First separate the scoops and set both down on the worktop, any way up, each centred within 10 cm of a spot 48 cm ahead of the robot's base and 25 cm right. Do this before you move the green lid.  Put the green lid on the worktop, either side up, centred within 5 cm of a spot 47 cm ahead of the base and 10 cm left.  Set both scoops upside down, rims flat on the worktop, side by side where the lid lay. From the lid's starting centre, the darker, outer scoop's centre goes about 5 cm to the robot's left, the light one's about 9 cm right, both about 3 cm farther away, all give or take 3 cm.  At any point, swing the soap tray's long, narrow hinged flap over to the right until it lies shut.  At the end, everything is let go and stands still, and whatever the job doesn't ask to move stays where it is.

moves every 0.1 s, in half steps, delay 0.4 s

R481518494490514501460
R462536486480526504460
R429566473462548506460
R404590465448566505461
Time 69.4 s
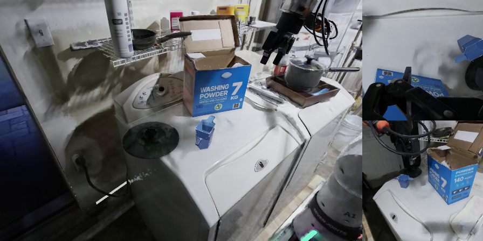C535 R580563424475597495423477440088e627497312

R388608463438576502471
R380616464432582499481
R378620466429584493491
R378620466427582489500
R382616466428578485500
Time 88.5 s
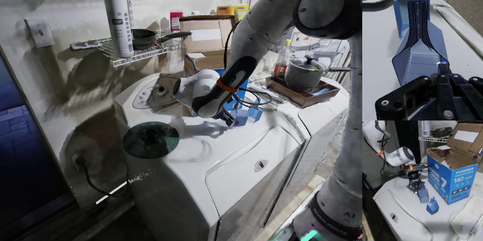C535 R566632433579559518522500403002e579510363

R496492522
R498492516
R499494508
hold
hold
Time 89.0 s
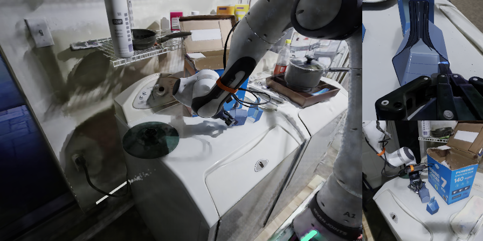C535 R565632435578559519523502403002e578511364

hold
hold
hold
hold
R504500498
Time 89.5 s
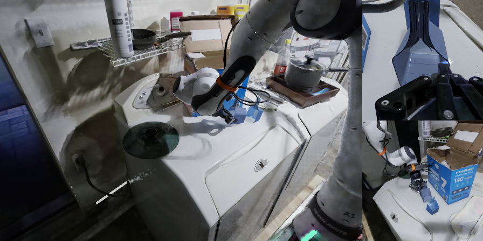C535 R565632437578560520523502403002e579511364

R504500498
R504500498
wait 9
R500498500502500500526
R498498500500500500526
R498496500500500500525
R498496498500500500514
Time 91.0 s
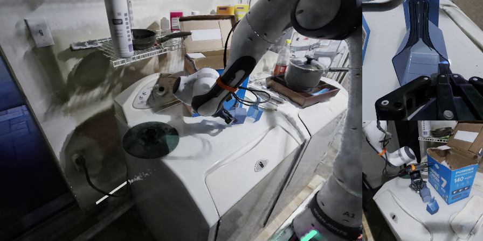C535 R565632436578560520523501403002e579511364

R477480494500500500505
R459466488
R421444472499502508540
R391428455497504514540
R366428429493506533540
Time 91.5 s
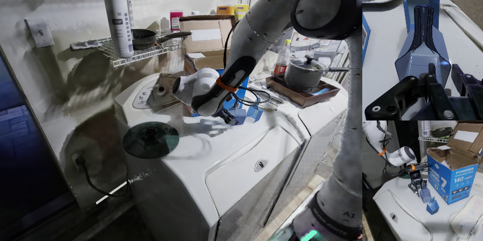C535 R565632436578560520524501403028e579511364

R357432412490506545540
R348440411487506556539
R343448419486506562529
R337454436486506564520
R332460448484506564510
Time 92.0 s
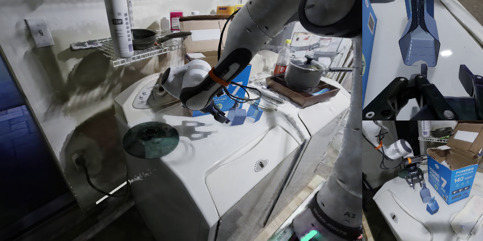C535 R547623428570569519523503403058e579508359

R326462465484506562500
R319464476484506560500
R314466490483506556500
R311470501483506554500
R310486505483506548500
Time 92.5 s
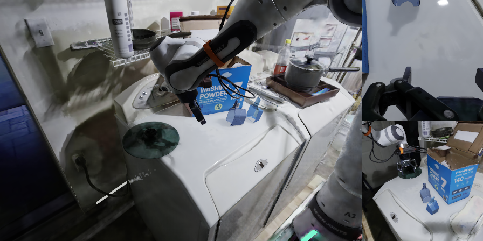C535 R520615416543590512519504402088e582503351

R308504507484504544500
R335534500487502531500
R360556492488502519500
R404550489491502511500
R435534494493504507500
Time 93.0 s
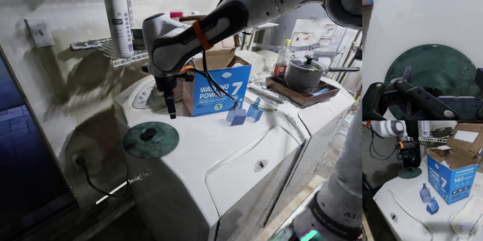C535 R490608414511599505514504401088e580504352

R458516500494506505500
R472502505496506504500
R476498502498506504500
R480500500498506502500
R482502498
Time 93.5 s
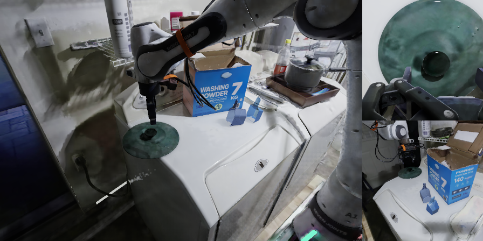C535 R473615413502600501516501401088e572511359

R488506499
R494506501
hold
hold
R504496500
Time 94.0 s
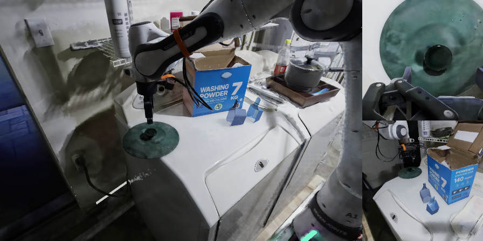C535 R470615413500600501514501401088e571512360

R504496498
R506496497
R506498497
R506498497
R504496498
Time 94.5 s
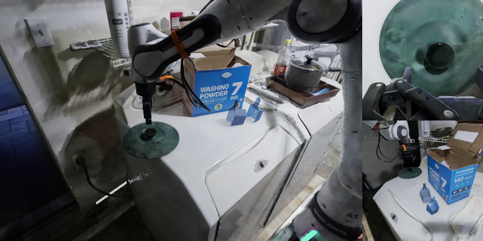C535 R469616413500600500513500401088e570513360

R504496498
R504496500
R504496500
R502496500
R502498500
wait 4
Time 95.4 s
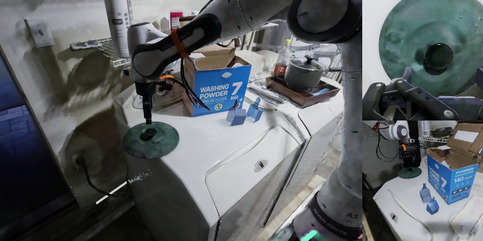C535 R469615413500600500513500401088e570513360

R500524498500498500488
R500548496500498500488
R498576496500498500490
R492598499
R490600501
R488594505
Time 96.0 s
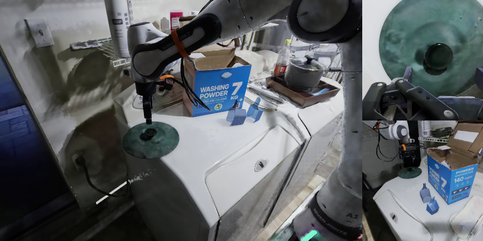C535 R470616413501600500513500401081e570513360

R489564507
R489538509504500504500
R489518509506500503500
R491508509506500503500
R491508509506500501500
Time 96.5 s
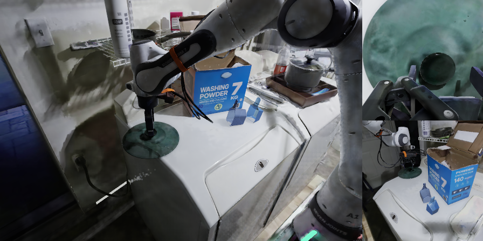C535 R470630411502600497513497401076e567516363

R493508509506500501500
R495508507504500502460
R496508504502500502460
R498508502502500500460
R500506502500500500460
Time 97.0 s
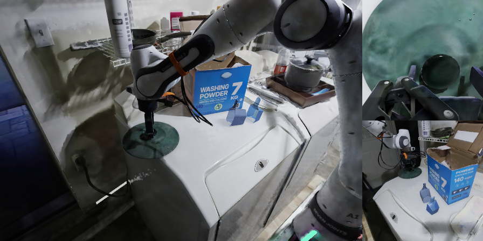C535 R470632412501600499513498401076e566517364

R500502500500500500460
R500502500500500500460
R500502500500500500460
hold
hold
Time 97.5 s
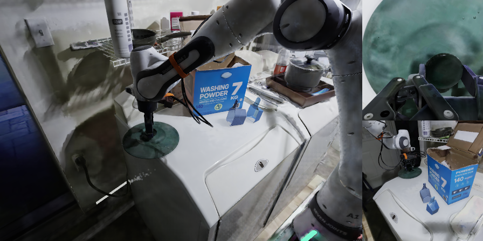C535 R469633412500600500513500401054e567517363

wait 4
R500482500
R500462500
R531448493
R563436486
R600436476
R630438469
R645444461
R652452457
R652456453
R652458453
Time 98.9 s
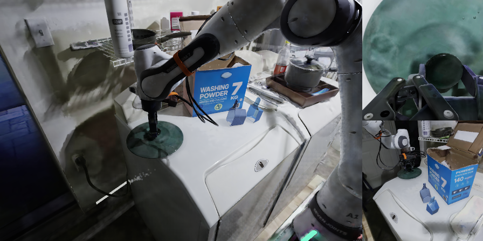C535 R475631412502600500512500401054e570514361

R644460453501496506490
R637462458503496506490
R609478467503496506490
R584494476503498506490
R549504483503498506490
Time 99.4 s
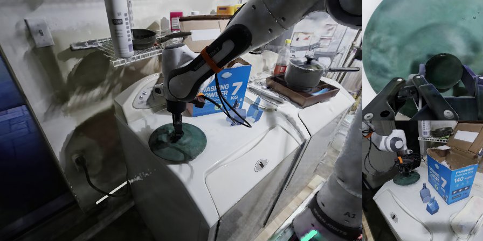C535 R500629406502600499512499401054e583502351

R523510492503496506490
R506498497501496506490
R504492500
R504492500
R504492500
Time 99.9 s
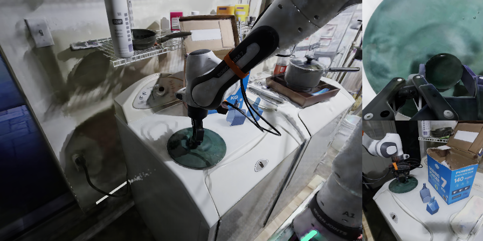C535 R517632401502600500511499401054e591497342

R504492500
R504492500
R504492500
R504492500
R502492500
R498492498
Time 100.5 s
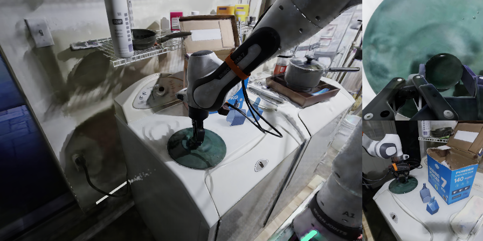C535 R518633401501600500512500401054e591497341

R496492498
R496492498
R496492498
R496492500
R498494502
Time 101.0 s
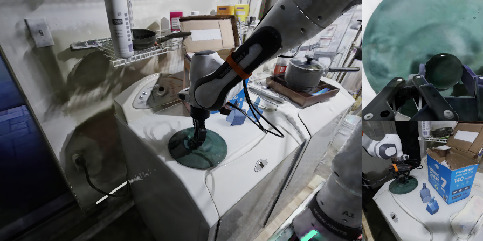C535 R519633401500600499514499401054e592497341

R498494502
R498496502
hold
hold
hold
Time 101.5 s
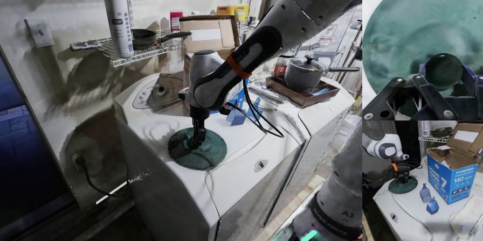C535 R518632400499600500514500401054e592497340

hold
R500504500
R500510500
R498508502500502498523
R498508502500502498523
R498508502500502498523
R500508500500500498516
R504482498500500498507
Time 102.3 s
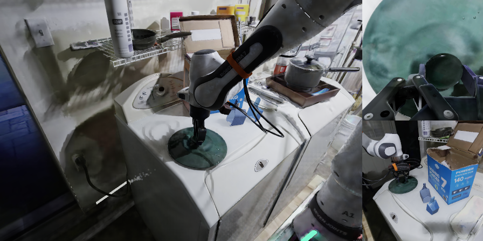C535 R518632401500600500514500401054e592497340

R504452496
R537420512497524506512
R571400525496546517512
R615408543490572525510
R650426551487588531500
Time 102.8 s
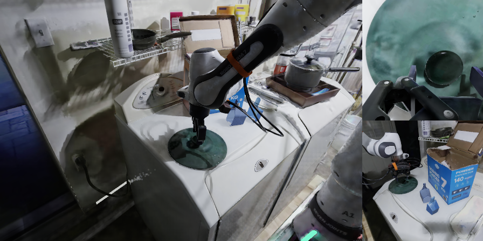C535 R518629401500600500513500401076e594496337

R668448552481596532500
R672460549477600532500
R666466552469602533500
R658468555463604534500
R651472563455606533500
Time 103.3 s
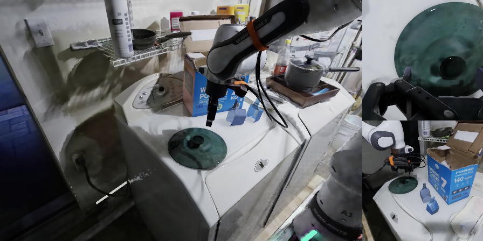C535 R532613409487599497477494403088e603494327

R646478572449606531500
R635482585441604530500
R626488598435600529500
R617502609424596524500
R612518617418592520500
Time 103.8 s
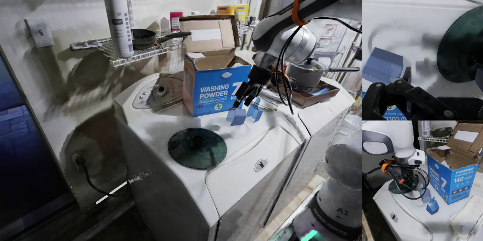C535 R563604421463592494427466440088e612494320

R604538618409588515500
R598556619403584512500
R587576610396578506500
R579592605392574501500
R568608596389568495500
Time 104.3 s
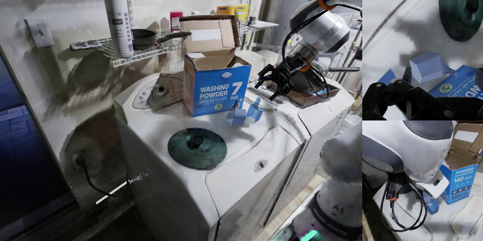C535 R587598434440579489420441512088e613495334

R559616589389562493500
R530616563409546491500
R504612542431532491500
R494586525457518492500
R493554515475510494500
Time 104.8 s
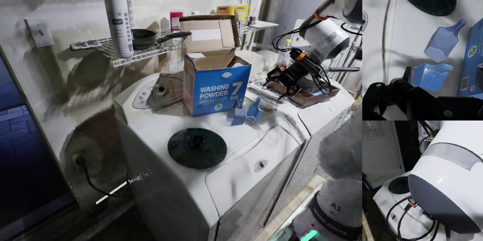C535 R600605449427564477446467577088e614505365

R499530512485506495500
R503520510492504497500
R505520508494504497500
R504524504494504497500
R504524504494502497500
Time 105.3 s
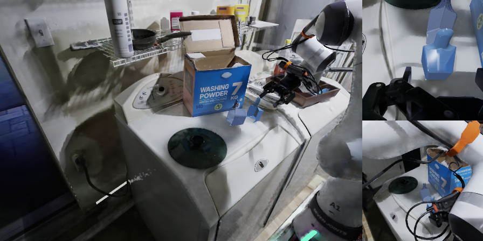C535 R601618455424556468459497591088e615518382

R504522504
R502514504
R502506502
hold
R500494500
